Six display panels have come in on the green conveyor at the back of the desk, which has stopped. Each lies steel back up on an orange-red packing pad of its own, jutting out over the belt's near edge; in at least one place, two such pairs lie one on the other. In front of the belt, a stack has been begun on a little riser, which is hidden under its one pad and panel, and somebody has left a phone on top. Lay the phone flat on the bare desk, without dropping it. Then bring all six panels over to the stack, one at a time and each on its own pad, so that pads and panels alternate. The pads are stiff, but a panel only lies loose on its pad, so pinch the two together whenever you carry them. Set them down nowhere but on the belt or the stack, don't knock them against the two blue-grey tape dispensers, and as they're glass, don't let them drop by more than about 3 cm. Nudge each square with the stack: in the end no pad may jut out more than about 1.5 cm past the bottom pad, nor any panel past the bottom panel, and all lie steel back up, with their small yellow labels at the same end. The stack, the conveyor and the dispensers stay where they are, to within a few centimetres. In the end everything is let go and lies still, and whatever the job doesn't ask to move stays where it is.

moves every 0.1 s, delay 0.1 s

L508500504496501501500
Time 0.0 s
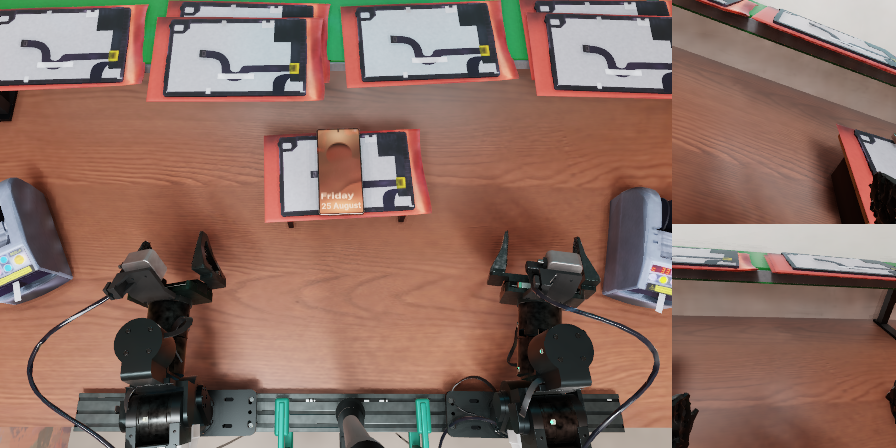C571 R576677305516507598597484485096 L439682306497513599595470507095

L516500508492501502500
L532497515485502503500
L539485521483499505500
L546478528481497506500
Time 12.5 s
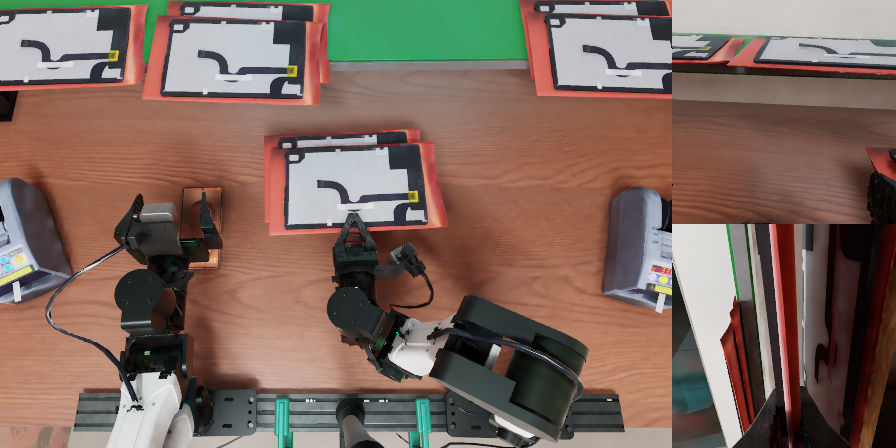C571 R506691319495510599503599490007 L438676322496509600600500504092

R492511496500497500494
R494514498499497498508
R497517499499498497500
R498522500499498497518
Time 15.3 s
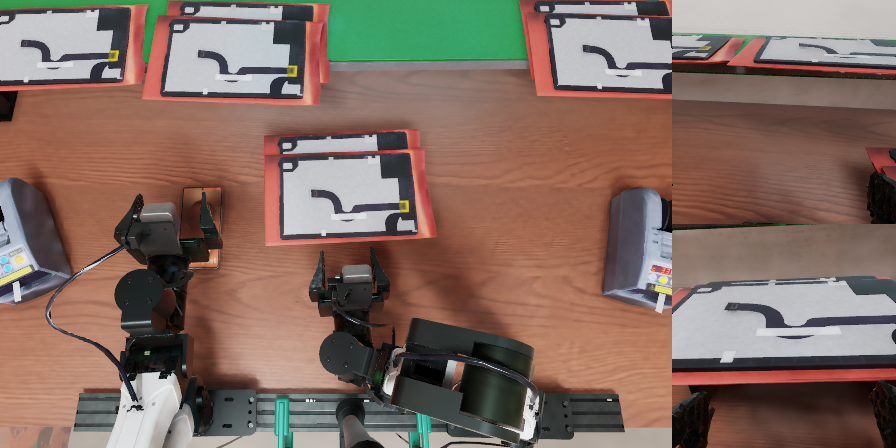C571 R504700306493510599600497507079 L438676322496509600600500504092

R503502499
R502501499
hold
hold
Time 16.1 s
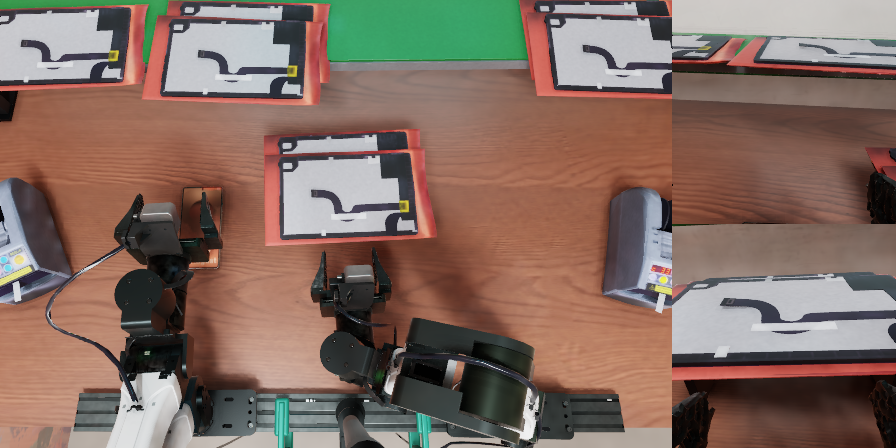C571 R505701306493510599600497507079 L438676322496509600600500504092

R499501515
R496501517
R493500519
R490498521501497499500
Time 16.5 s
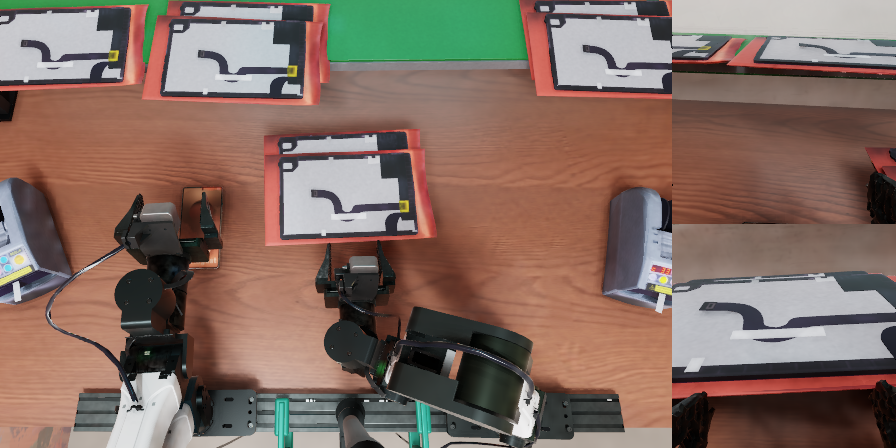C571 R507701311496511599600498504079 L438676322496509600600500504092

R490497524501497499500
R490498526501497499500
R490497525501497499500
R490497524501497499500
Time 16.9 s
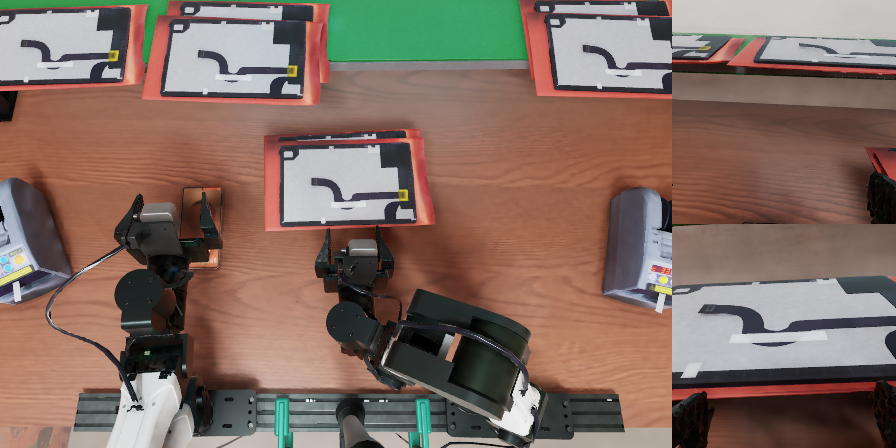C571 R507701318496510599600499504079 L438676322496509600600500504092

R490498516501497499500
R491499509501497499500
R491499505500497498500
R492499505500497499500
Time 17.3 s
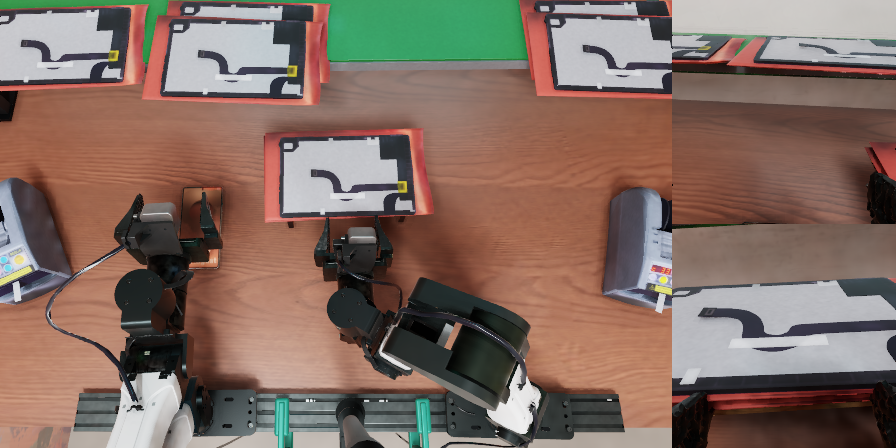C571 R507701321496510599600498504079 L438676322496509600600500504092

R492499505
R491498504
R492499503
R494499502
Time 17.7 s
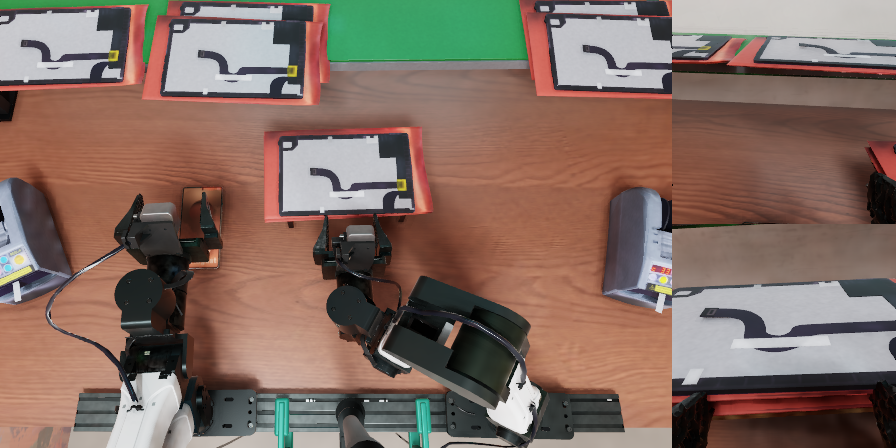C571 R505701322495510599600498505079 L438676322496509600600500504092

R496500501
R497500500
hold
hold
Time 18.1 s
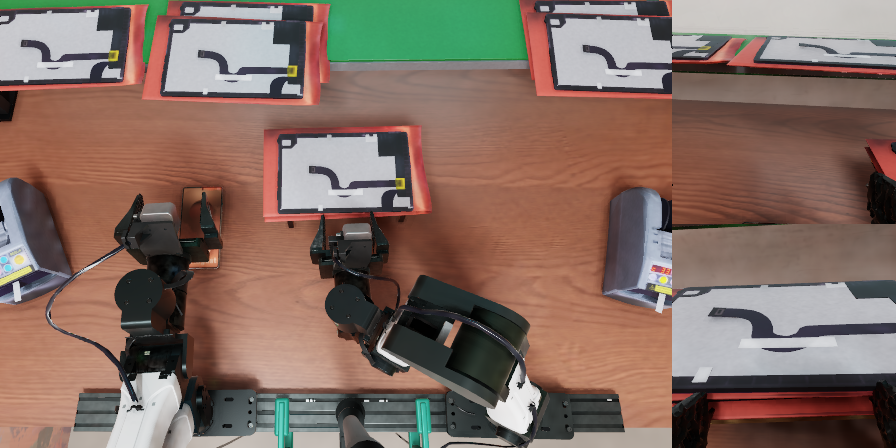C571 R504701322494510599600498507079 L438676322496509600600500504092

hold
R502495491
R504490482
R520479478501501504500
R537466477502503509500
R558455482503505515500
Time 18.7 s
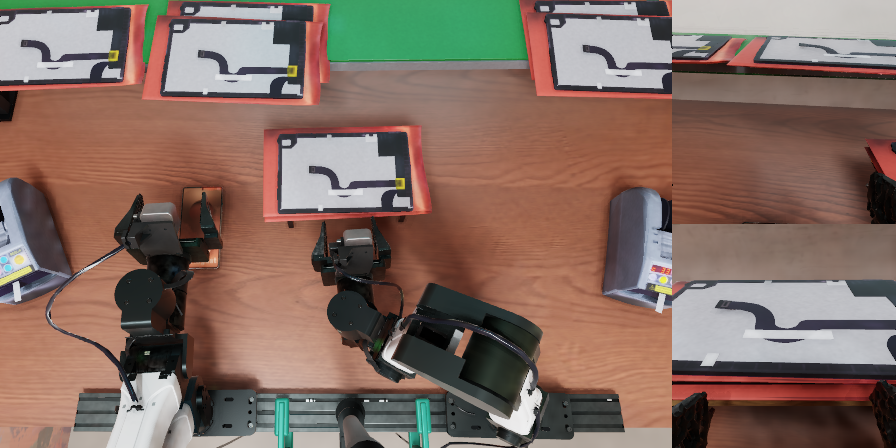C571 R508697317491512599600497509079 L438676322496509600600500504092

R570450485503505519500
R578450489502506521500
R577451490503505523500
R575454494504503526500
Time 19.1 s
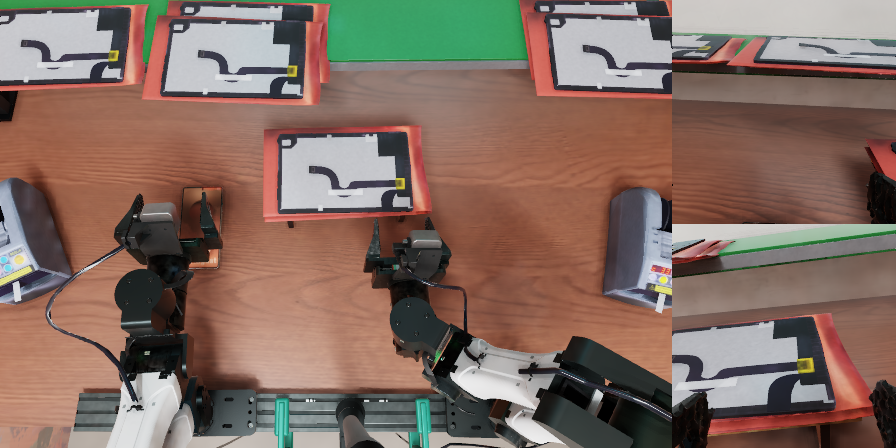C571 R532681314497510599599511502079 L438676322496509600600500504092

R574459498504502526500
R571470507504499526500
R564477515505496526500
R556490527504492524495 L504498506501500494500
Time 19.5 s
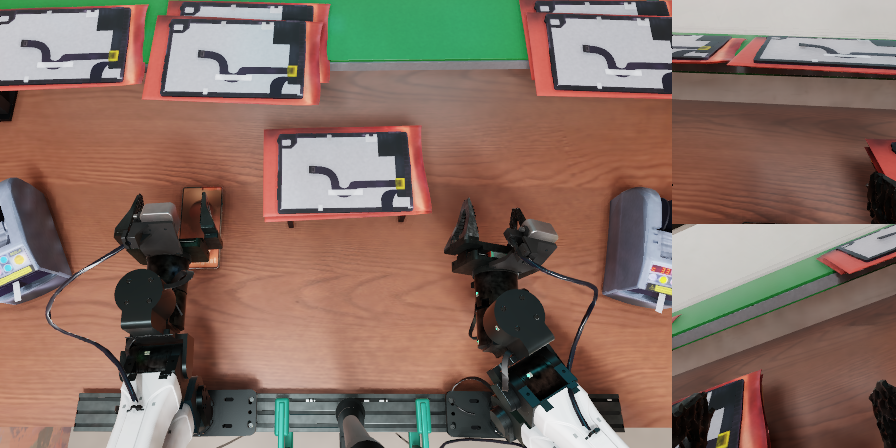C571 R565669316510506599593534489079 L438676322496509600600500504092

R547495535504488523495 L508497513501501488500
R543501542503487522500 L515493526502501477495
R544505543502487522500 L519486536504500467495
R548504543502490522500 L522480544506499460491
